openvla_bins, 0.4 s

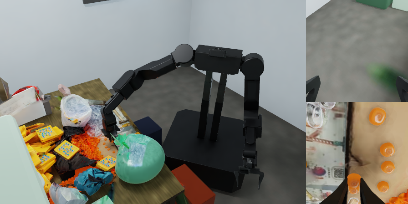R -266 245 1741, 1 82 57, -84 32 -43, 16. L 493 433 1393, -18 91 -37, -94 -5 34, 99. Base. Camera 1222, 0 -83 -56

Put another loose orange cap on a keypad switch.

160 105 130 129 130 132 33 128 128 128 128 128 128 253 128 128 128
